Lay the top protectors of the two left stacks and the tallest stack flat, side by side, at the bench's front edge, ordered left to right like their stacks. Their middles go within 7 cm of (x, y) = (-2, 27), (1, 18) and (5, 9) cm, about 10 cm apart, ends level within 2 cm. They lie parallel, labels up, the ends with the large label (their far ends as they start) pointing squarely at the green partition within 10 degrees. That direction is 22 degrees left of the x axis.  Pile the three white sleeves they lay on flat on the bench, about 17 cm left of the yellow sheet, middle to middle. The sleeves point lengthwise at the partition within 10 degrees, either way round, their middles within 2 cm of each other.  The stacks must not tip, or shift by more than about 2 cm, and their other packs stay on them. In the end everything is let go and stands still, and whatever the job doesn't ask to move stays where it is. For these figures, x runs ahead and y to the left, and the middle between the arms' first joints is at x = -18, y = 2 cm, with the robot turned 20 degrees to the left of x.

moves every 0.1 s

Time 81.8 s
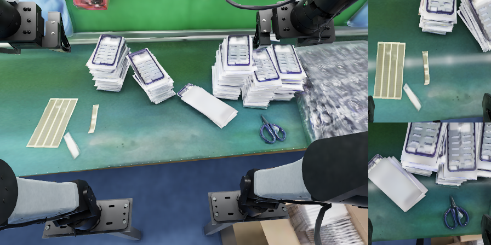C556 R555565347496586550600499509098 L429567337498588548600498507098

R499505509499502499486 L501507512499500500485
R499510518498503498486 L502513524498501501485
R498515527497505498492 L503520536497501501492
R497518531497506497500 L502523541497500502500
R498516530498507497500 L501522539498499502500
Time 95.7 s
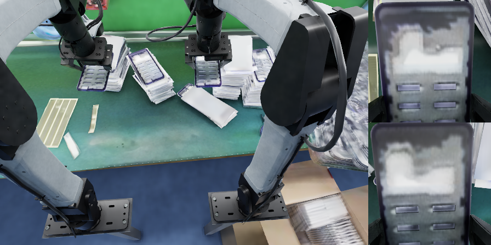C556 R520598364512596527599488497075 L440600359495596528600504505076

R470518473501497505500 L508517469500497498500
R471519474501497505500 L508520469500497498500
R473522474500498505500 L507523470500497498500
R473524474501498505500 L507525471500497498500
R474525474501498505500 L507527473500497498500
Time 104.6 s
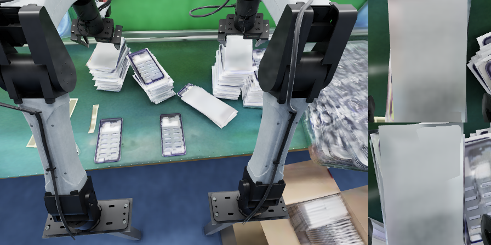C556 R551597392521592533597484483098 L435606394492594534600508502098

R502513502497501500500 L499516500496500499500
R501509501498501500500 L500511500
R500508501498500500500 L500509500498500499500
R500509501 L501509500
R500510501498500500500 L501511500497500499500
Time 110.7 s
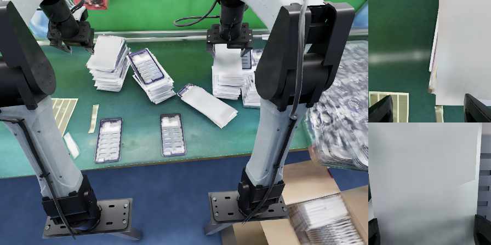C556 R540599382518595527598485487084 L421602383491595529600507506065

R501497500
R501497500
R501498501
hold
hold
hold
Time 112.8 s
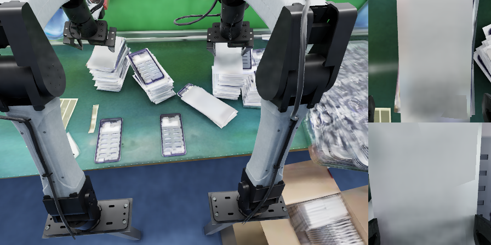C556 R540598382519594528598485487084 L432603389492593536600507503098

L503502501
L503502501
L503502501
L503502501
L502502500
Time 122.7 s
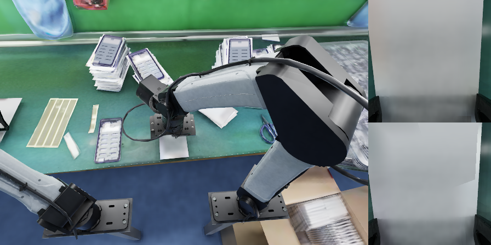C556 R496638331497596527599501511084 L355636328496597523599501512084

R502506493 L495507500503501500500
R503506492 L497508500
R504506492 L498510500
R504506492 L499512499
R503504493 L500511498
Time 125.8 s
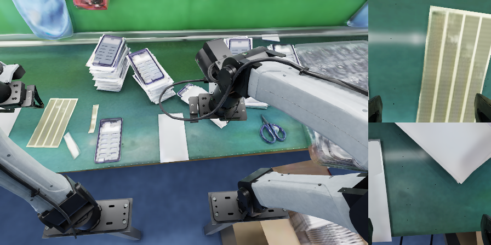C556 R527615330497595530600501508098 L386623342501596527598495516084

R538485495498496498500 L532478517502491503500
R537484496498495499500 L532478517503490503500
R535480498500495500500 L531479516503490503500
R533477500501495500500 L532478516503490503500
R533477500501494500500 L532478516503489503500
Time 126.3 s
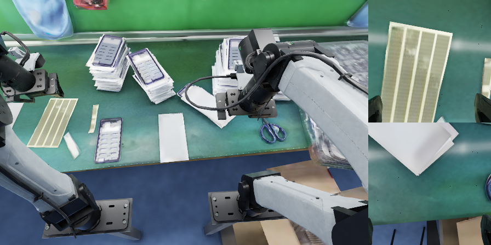C556 R543609329499596528600499506098 L401619349500596529597493522084

R532480500501494501500 L531479516503490503500
R525484500501494501500 L532478515503490502500
R517487500501493501500 L532478515503489502500
R511488501501494501500 L530477514503489503500
R506490502501495501500 L531474516504489503500
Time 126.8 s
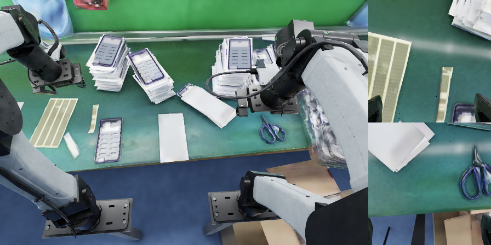C556 R553605328499596528600499509098 L417616356500596529596491527084

R503493502501497501500 L530471517505489503500
R499496502501497501500 L528469518506489503500
R499496503 L529469519506489503500
R499496503 L529471518505489503500
R500496503 L529473518505489503500
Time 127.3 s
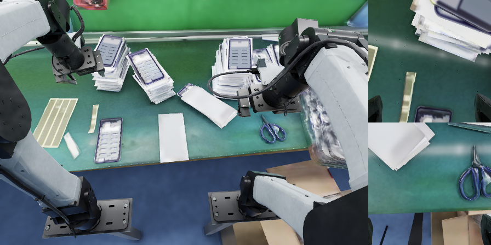C556 R554604328498596528599499512098 L432609363499594533594489533084

R500496503 L529477518504489503500
R500497503 L530482519503489503500
L528485518502489503500
L529487519503489503500
L529487520503488503500
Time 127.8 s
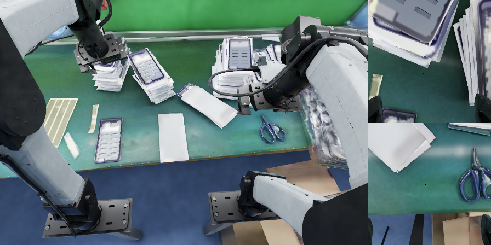C556 R554603329497596529599500512098 L447605370498594535592488538084

L528488520504489503500
L529490522504489502500
L528493523504489502500
L527494523504489503500
L524498523503491503500
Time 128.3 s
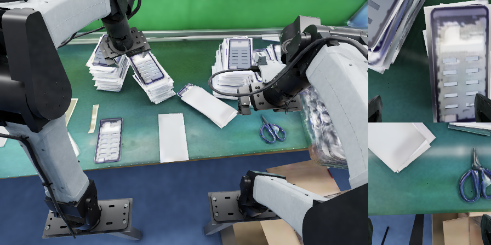C556 R554603329497596529599500512098 L462606378497593536589486544084

L519500520503493504500
L513500518503494504500
L509499515503495504500
L508496514503495504500
L505494511503496504500
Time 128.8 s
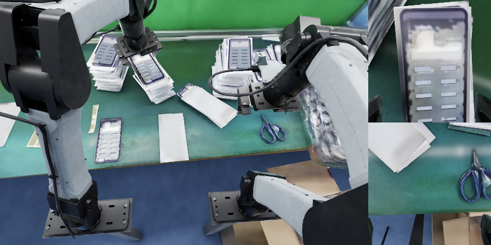C556 R554603329497596529599500512098 L468609384496593536587486547084

L504495510503496504500
L502496508503497504500
L502497508503497504500
L502497509503497504500
L503496510503498504500
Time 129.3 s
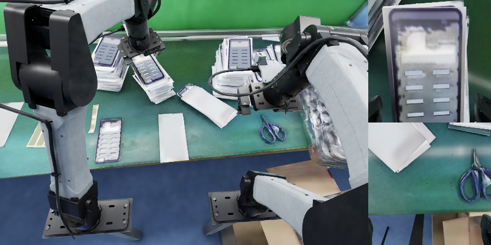C556 R554603329497596529599500512098 L470611386495593535587486548084

L503495510504498504500
L501494507504498504500
L500493506504497504500
L499492506504497504500
L499492506504498504500
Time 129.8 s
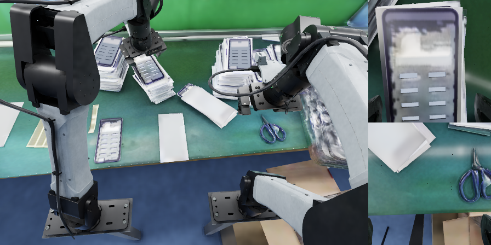C556 R554603329497596529599500512098 L471612387495593535587487548084

L499492506504498504500
L499492506504498504500
L499493505503498503500
L498495503502498502500
L498498501
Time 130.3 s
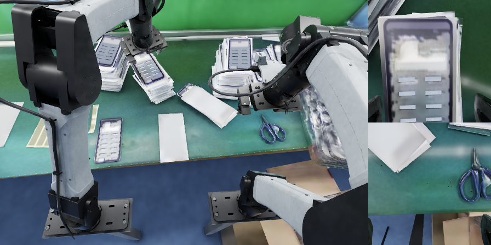C556 R554603329497596529599500512098 L471610388492592538586487549084

hold
hold
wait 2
L500507499498501500500
L499512499497501501500
L499512499497501501500
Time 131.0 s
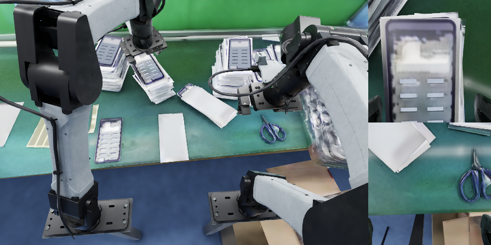C556 R554603329497596529599500512098 L471611388491592537586489550084

L498513498496501501500
L498512498496500500500
L497512498496501500500
L498512498496501500500
L498510498497501500500
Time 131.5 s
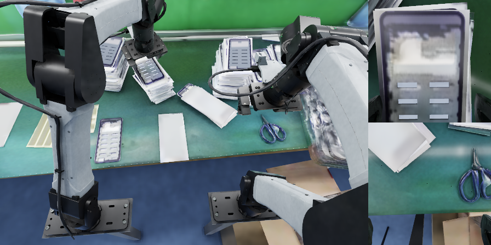C556 R554603329497596529599500512098 L471615388490593534586491550084

L499508498
L499507498
L499508498497501500500
L499509498497501500500
L498509498
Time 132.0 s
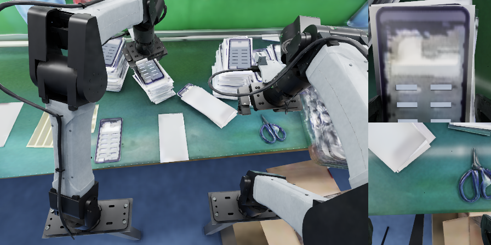C556 R554603329497596529599500512098 L471617388489594532586493550084

L498505498
L498502498
L499502498
L499502498
L500502498
L500502498
L500502498
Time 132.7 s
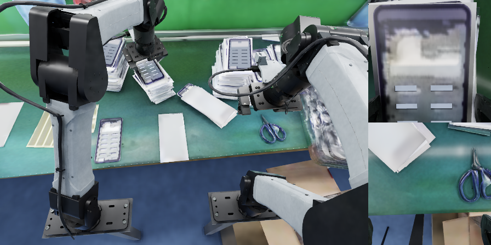C556 R554603329497596529599500512098 L471618388489594532587493549084

L500502498
L500501498
hold
hold
hold
L499500499500500500486
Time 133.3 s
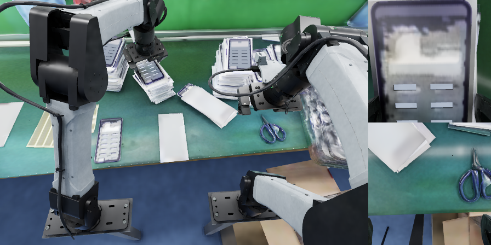C556 R554603329497596529599500512098 L471618388490594531587493549081

L499500499500499500486
L500499499500499500492
L499499499500499500494
L499499500500500500494
L500499500500500500494
L500499500500500500504
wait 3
L500492501502500499506
L500485501504500499500
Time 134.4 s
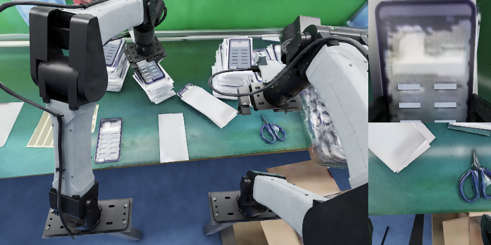C556 R554603329497596529599500512098 L471618388490594531587493549075

L503476495504500499500
L505467489503500499500
L506467475503502499500
L506471464502503500500
L508478456502505500500
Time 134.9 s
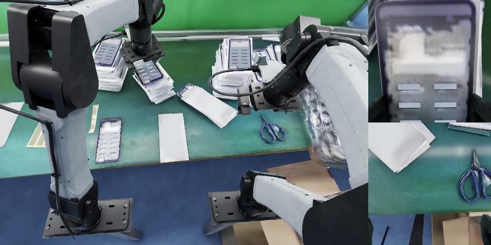C556 R554603329497596529599500512098 L470612379490595531588494548075

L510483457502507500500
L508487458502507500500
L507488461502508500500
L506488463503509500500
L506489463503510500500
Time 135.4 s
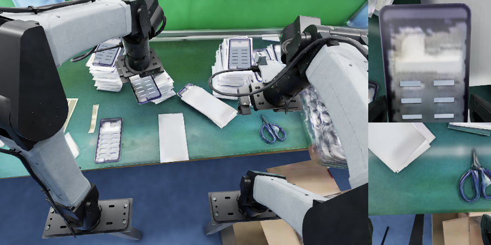C556 R554603329497596529599500512098 L471611360491596528591497541073

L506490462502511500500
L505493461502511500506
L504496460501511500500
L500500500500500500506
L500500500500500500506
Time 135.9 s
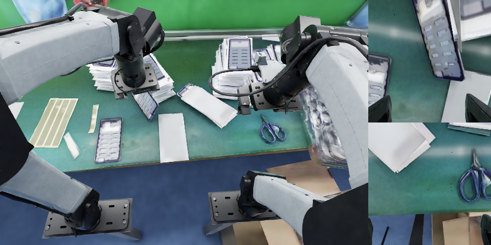C556 R554603329497596529599500512098 L471610347493596528595498532066

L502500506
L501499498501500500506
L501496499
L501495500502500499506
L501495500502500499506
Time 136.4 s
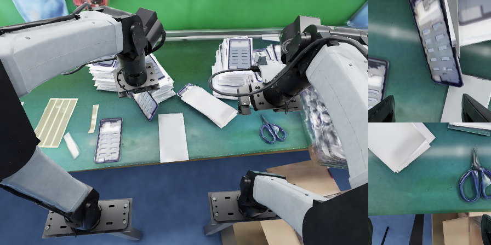C556 R554603329497596529599500512098 L471611347492596527594498533060

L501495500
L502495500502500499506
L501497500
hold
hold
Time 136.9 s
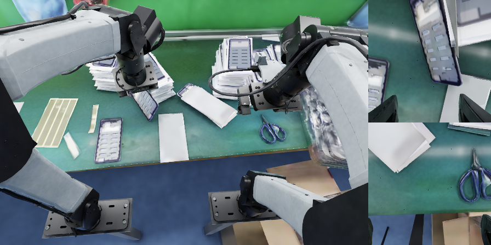C556 R554603329497596529599500512098 L471610347493596528594497533056

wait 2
L504498510503498502506
L507495520506495503500
L506493535509491505506
L505492548513488506506
L501494543511490506500
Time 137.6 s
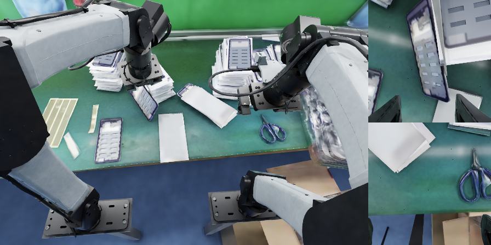C556 R554603329497596529599500512098 L473609355488593534592497540049

L495497543512489507506
L491498543513489507500
L490499540512490507500
L489502537511491506500
L487503534509492505500
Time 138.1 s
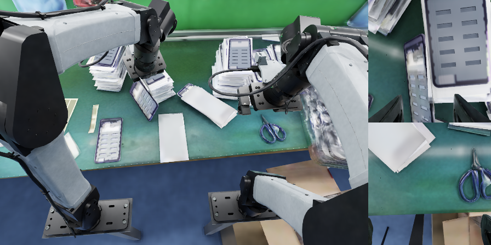C556 R554603329497596529599500512098 L472610366480589542588497548046

L486504532508493504500
L487505529507494504500
L490504525506496503500
L492502522505497503500
L493503519504497503500
